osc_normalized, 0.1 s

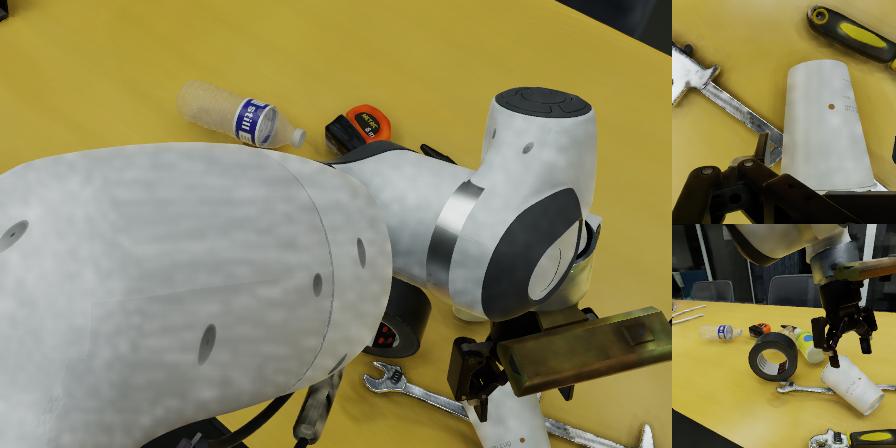R 435 -136 95, -19 -30 -94, -84 54 0, 88. Camera 124 -171 796, 41 38 -83, 69 -73 0

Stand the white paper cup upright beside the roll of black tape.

[-0.004, -0.001, -0.018, 0.001, 0.002, 0.005, -1.00]
